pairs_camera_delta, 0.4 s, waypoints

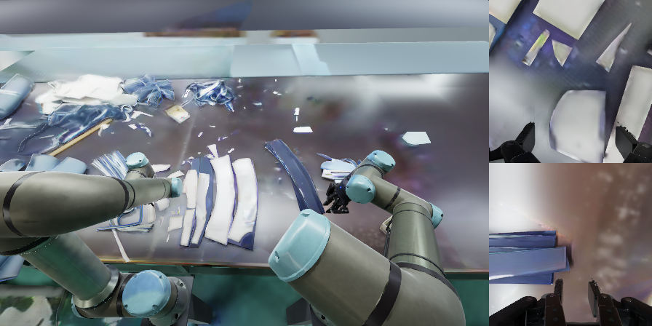R 355 189 860, -25 64 73, 7 76 -65, 31. L -418 189 1025, 1 64 76, -81 45 -37, 88. Camera 915, -2 -65 -76

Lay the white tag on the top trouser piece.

R: position x=+0 y=+0 z=+0 grip=-1 | L: position x=+0 y=+6 z=+7 rotation rx=-0.1 ry=+0.0 rz=+0.0 grip=+1
